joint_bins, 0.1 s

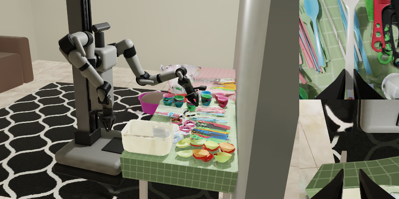R joints -96 74 -131 -115 -66 -28 -24, 168 -282 79, 0 -1 -100, 1 100 -1, 21. L joints -15 12 1 -102 18 83 1, 565 226 94, 48 -5 -87, -9 -100 0, 11. Camera 910 -1657 821, -32 88 -34, 94 34 0

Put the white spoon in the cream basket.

128 128 128 128 128 128 128 59 133 133 123 112 131 130 127 15
